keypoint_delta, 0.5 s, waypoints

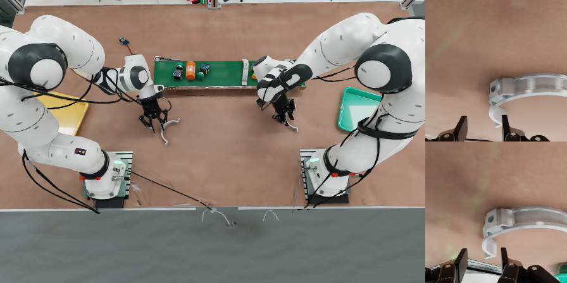R 374 1024 393, 52 70 -49, 69 0 73, 42. L -275 1022 350, 17 71 -68, 96 2 26, 42. Camera 1068, -1 96 27, 100 1 0

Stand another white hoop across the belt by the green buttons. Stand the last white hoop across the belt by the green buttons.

R510521491495503498502503503 L510524486509497502501500499
